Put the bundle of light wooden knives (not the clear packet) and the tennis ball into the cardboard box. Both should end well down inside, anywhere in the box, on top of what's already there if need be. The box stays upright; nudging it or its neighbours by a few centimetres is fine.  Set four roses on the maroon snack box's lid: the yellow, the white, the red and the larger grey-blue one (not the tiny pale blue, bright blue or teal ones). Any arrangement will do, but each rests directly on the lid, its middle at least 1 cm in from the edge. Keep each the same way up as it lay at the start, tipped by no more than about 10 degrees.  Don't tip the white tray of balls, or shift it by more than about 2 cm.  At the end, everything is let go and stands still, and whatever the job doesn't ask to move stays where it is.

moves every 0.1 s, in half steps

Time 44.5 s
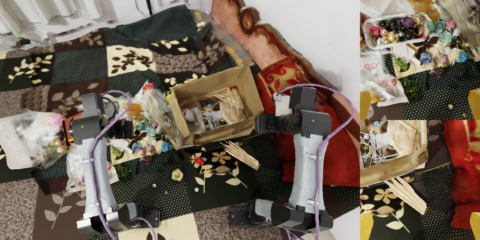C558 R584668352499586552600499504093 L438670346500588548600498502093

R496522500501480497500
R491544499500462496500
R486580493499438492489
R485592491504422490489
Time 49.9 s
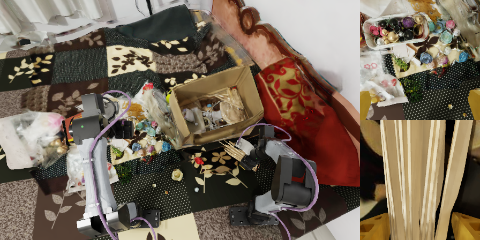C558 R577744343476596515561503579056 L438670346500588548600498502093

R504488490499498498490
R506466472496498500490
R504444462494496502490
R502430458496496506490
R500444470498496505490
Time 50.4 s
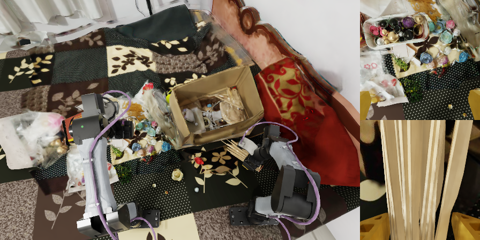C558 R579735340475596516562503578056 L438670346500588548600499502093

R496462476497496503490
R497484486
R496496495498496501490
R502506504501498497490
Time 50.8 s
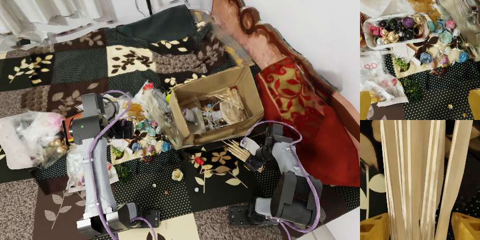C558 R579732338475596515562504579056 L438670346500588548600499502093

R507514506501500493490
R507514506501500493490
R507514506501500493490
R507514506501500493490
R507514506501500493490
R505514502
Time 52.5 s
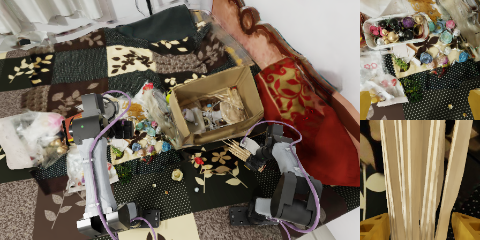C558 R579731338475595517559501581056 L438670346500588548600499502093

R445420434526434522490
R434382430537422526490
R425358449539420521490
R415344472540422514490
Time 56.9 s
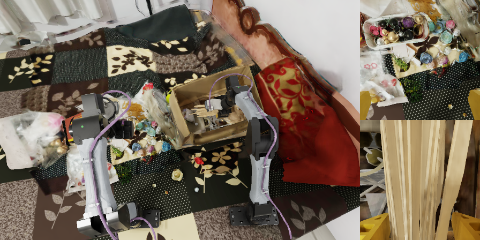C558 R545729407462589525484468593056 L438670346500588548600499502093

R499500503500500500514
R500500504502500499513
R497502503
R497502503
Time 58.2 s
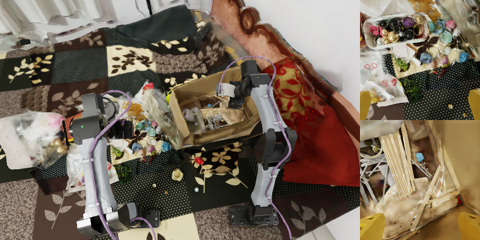C558 R557693402472587541516462591069 L438670346500588548600499502093

R601376437503606514500
R609402418504610520500
R620424403510608528500 L494520511506480504500
R623438404515604531500 L490538524514460507500
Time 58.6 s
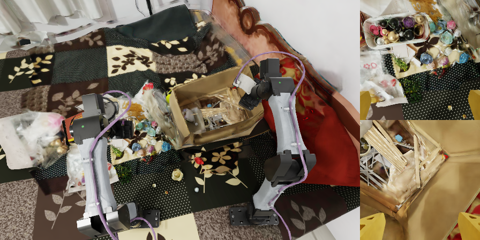C558 R572675388488583554561464570069 L438672347499588548600498506093

R626458402517600530500 L492572534523438508484
R626468407519598529500 L497578540534422510484
R627490398511596528500 L501592545545410510477
R627504389505596528500 L504600550553404508484
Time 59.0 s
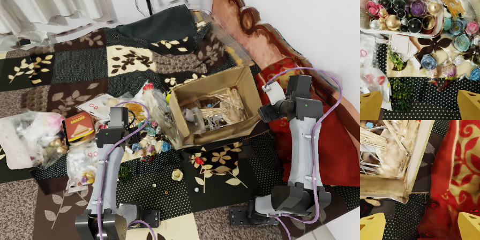C558 R591670369504580560591473531069 L442694349481586547594502534067

R622516391504592531500 L506614547556404509491
R614524393504588535500 L509620544557408511500
R614534393503586533500 L511608537548422512500
R613536395503584533500 L511598526539436512500
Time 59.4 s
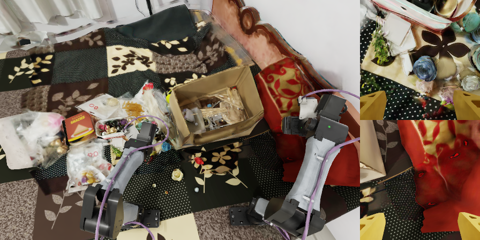C558 R612671350521580556598487483069 L448718351459578546576502565062

R611540398502582532500 L506562515529456512500
R610540399503580529500 L504540505517474510500
R600534413504570524500 L497516499508488510500
R594526429504560520500 L495508493499498509500
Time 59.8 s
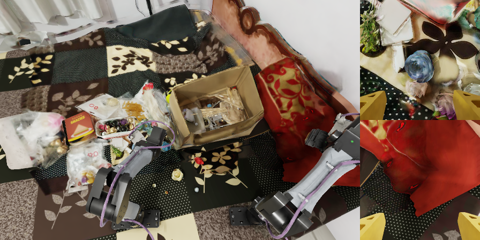C558 R631674333534583545582498443069 L450726352452575546569499573062

R569522457502540516500 L497500493497502503500
R552520474501526513500 L504498494497504499500
R529510492500512506500 L504498494
R516500502 L502498495
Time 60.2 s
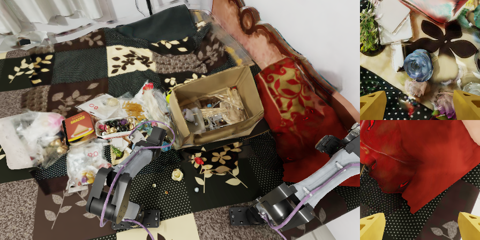C558 R638677327534585539573502432069 L450727352453576546569498573062

R506498504499500498500 L500496496
R500500500 L500496496
L500496496
L498496496
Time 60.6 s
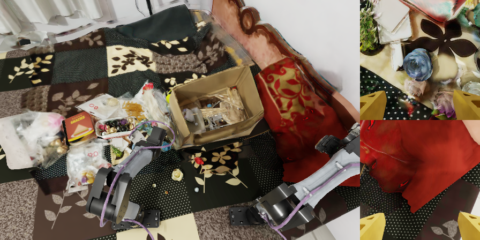C558 R638677327534586539573502432069 L451727352454576546569498573062

L498496496
R503500503 L498496496
R504500500 L498496496
R504500500 L498496496
R504500500 L498496496
R504500500 L498496496
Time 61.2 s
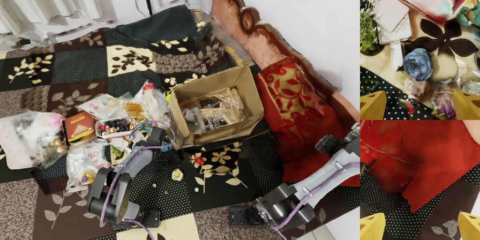C558 R638677327534586539573502432069 L451727352454576546569499572062

R504500500 L498496496
R504500500 L498496496
R504500500 L498496496
R504500500 L498498496
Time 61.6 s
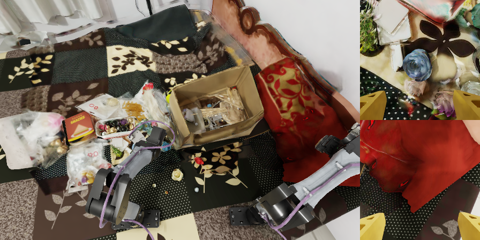C558 R638677327534586539573502432069 L451726352454576547570498572062

R504500500 L498500494
R504500500 L498502494
R504500500 L498502494
R504500500 L491524504498502501500
R504500500 L481548512498504501500
R504500500 L473562524
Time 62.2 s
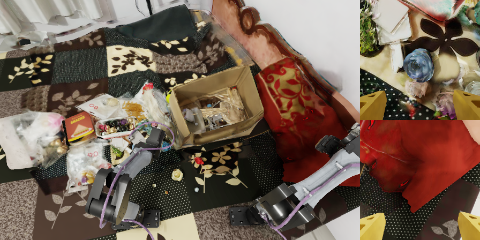C558 R638677327534585539573502432069 L449729352454576547571499571062

R504500500 L471568534
R504502500 L476558531
L482546525502502499500
L488534518
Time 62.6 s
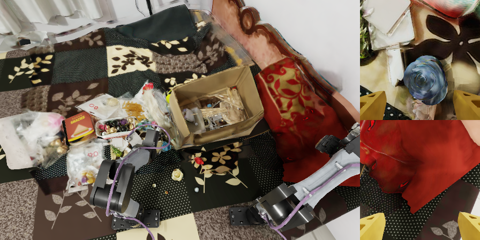C558 R638677327535585539573502432069 L445736354454576546571500571062

L489530515499500498500
L490530513
L489530511
L491530510
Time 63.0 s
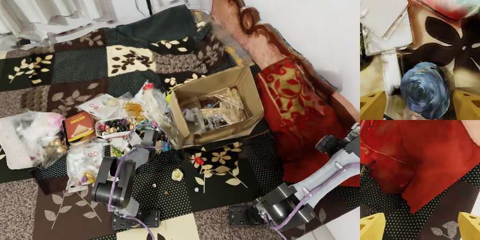C558 R638677327535585539573502432069 L443738356454576546571500571062

L491528510
L493526505
L496524500
L498514501497498499500
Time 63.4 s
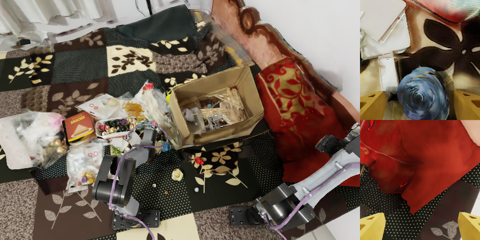C558 R638677327535585539573502432069 L443739357454575547571499570062

L500504506499496498500
L500504506499496498460
L500504506499496498460
L500504504499496498460
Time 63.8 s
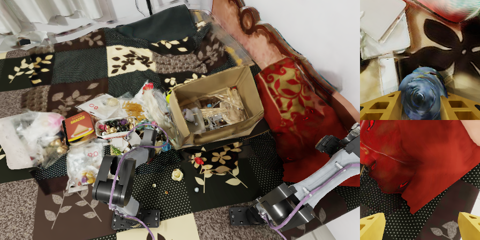C558 R638677327535585539573502432069 L443739357454575547571499570030

L498504505499496498471
L500504504499496498471
L500504504499496498471
L505482496501494502490
L508460484502490506490
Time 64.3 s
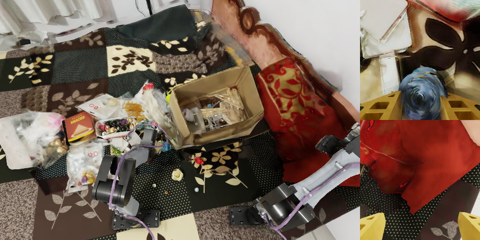C558 R638677327535585539573502432069 L443739356454576546570500571030

L517444473502490506490
L524428469503492507490
L519438477505492507490
L512452487502494506490
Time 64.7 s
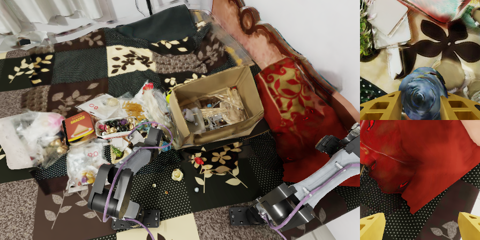C558 R638677327535585539573502432069 L448730354454575547570499571030

L501472493502494506490
L498480501504496505490
L499494503503498501490
L501506502501500497490
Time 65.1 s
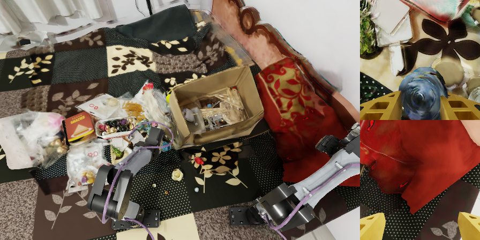C558 R638677327535585539573502432069 L449730353454576546570499572029

L500504500
L500504500
L502504499
L502504499
L500504500
L500504500
L500504500
L500504500
L500504500
L500504500
L500504500
L500504500
L502504499
L482486503498510501508
L463468504499522503500
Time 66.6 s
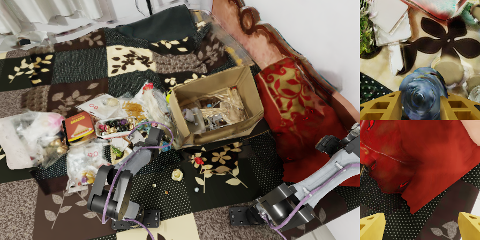C558 R638677327535585539573502432069 L448729353455577546571500570029

L433444510501532502500
L419426514501542502500
L403410523503548501500
L397400527503552503500
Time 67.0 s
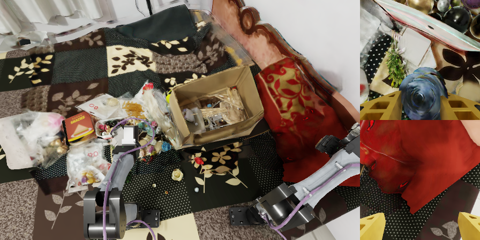C558 R638677327535585539573502432069 L430719352460577551578499563029

L384406544504548500500
L376414556506544500500
L368436559504538498500
L366458558499534498500
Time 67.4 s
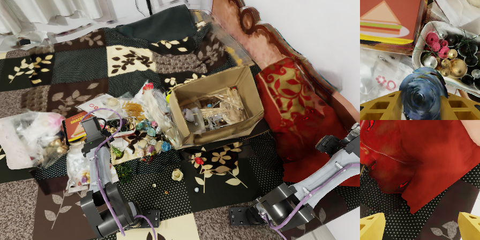C558 R638677327535585539573502432069 L404706358465574557583497556029

L369468556498532494500
L369466554498530494500
L379476552498528494500
L391492545497524493500
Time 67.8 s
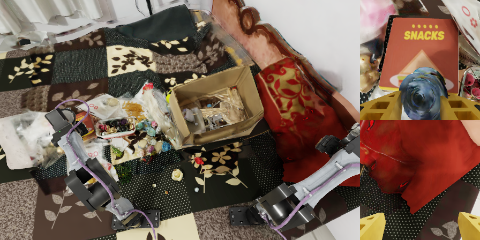C558 R638677327535585539573502432069 L379700365469576558587498550029

L424524536501516497500
L448548530507508501500
L476554521507506501500
L486548519507504501500
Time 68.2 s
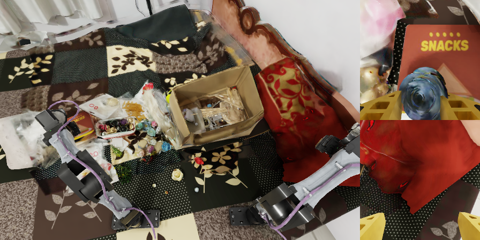C558 R638677327535585539573502432069 L371706366470576557588498548029

L491538519507504501500
L492532518507504501500
L494526518506504500500
L495522515504504498500
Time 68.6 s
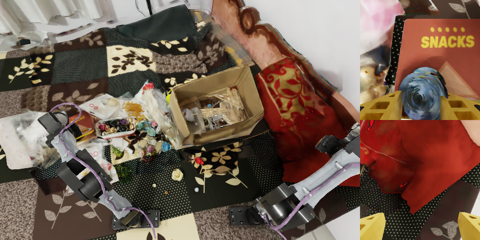C558 R638677327535585539573502432069 L371709366470576558588498548029

L498512510501500497500
L500504506499498498500
L500504504
L497506503
L495506504
L495504504
L495504504
L495504504
L495504504
L495504504
L495504504
L495504504
L495504504
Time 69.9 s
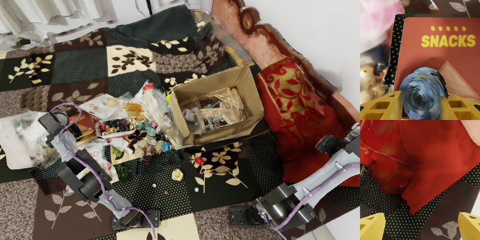C558 R638677327535585539573502432069 L371710366470576557587497549029

L497500503
L497498503
L497496503
L497496503
L499496503
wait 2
L499498503501500502527
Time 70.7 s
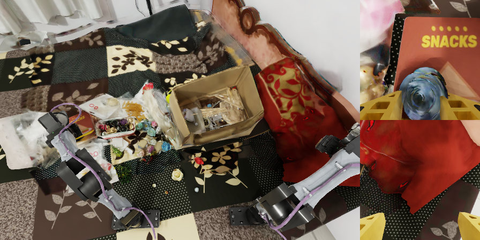C558 R638677327535585539573502432069 L371710366471576557587497549035

L499498503501500502527
L499498503499500503516
hold
hold
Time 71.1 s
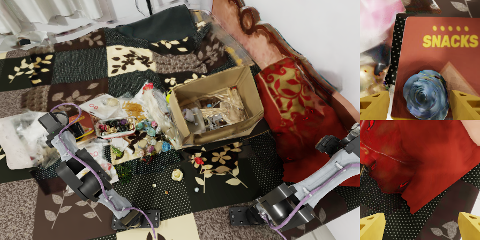C558 R638677327535585539573502432069 L371710366470577557587497549056

L500498504
L508456499
L516416496502502504500
L555414492499508503500
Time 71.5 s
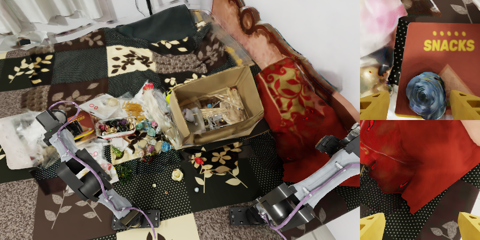C558 R638677327535585539573502432069 L371706366470577556587498550056

L595424484496514500500
L646470470492518497491
L671512458489518494491
L683548446484516492494
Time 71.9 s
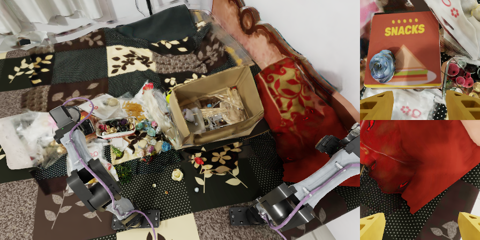C558 R638677327535585539573502432069 L392702364477579556592498540047

L678552448481514491500
L670542456484512493500
L663536461485510495500
L661540470488508496500
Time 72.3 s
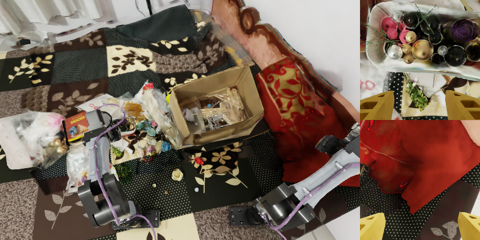C558 R638677327535585539573502432069 L422709361487585551596498529047

L655548477488506498500
L651562489489504500500
L646568503491504499500
L628552516497504499500
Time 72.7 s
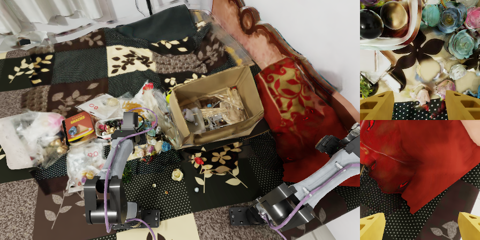C558 R638677327535585539573502432069 L450718360494589545598498518047

L614542524500506500500
L578528515500504500500
L555516512503504501500
L524500512
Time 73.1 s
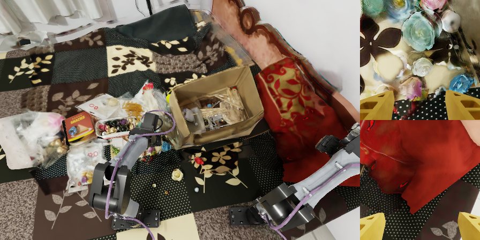C558 R638677327535585539573502432069 L464724361496591541599498512047

L509494511507502501500
L500496500502502499500
L495500489497502499500
L495500489
L497500488
L500500489
L498500490
L497500488
L497500488
L498500490
L498500490
L498500490
L498500490
L498500490
L497500488
L500500489
L500500489
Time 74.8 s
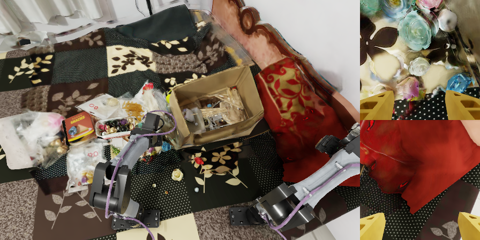C558 R638677327535585539573502432069 L464725361496591541599498512047

L501500491
L501500491
L495526504504496498500
L489554515506490498500
L484574524506488500500
L481584532507486501500
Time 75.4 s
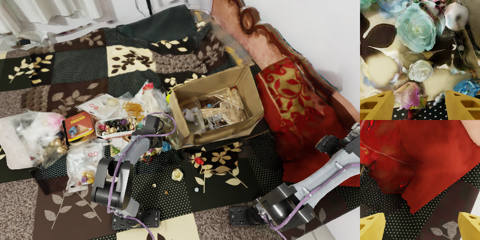C558 R638677327535585539573502432069 L464732362496591541599498514047

L490566528504494500500
L499550520503502497500
L499532513
L498528505
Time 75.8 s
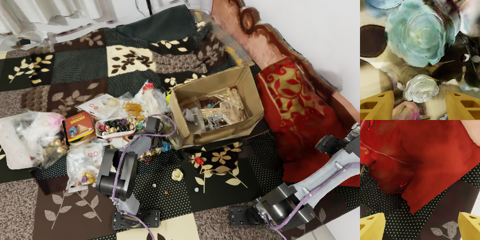C558 R638677327535585539573502432069 L463738365495591541599498516047

L499530503
L498532501
L498530501
L497532497
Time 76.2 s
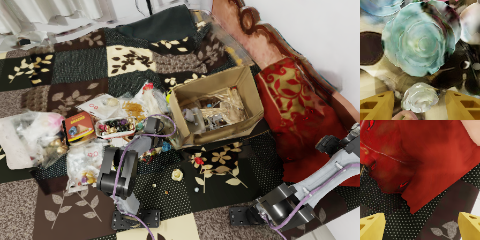C558 R638677327535585539573502432069 L463739367496590543599497515047

L496532491493502499500
L497532488493502499500
L497522493494500500500
L499510498
L499510498494500500460
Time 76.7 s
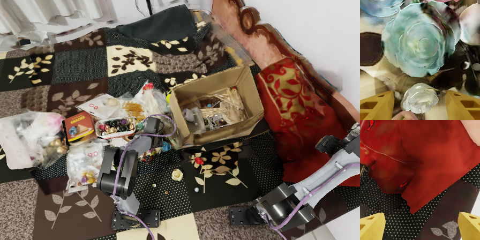C558 R638677327535585539573502432069 L463739367496590543599497515037

L499512498494500500460
L498512496496500500474
L498512496496500500477
L498512496496500500477
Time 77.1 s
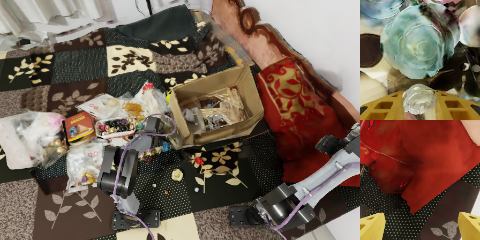C558 R638677327535585539573502432069 L463739367496590542599497516024

L498512496496500500477
L499486487497498503490
L500462478500498504490
L500442468498498505490
L498424464
